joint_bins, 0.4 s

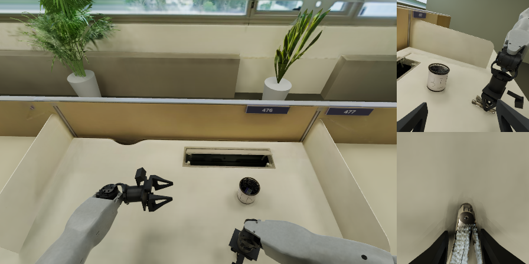R joints -31 -41 82 97 49 -2 67, 353 -106 13, -2 -1 -100, 48 88 -2, 33. L joints 4 36 -21 -80 41 -2 75, 493 167 228, 8 -100 1, -96 -8 25, 71. Torso joints -150. Base. Camera 157 62 886, 69 0 -72, 0 -100 0

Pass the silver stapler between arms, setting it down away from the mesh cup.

128 124 110 136 87 140 128 0 128 128 128 128 128 128 128 205 128 128 128 128
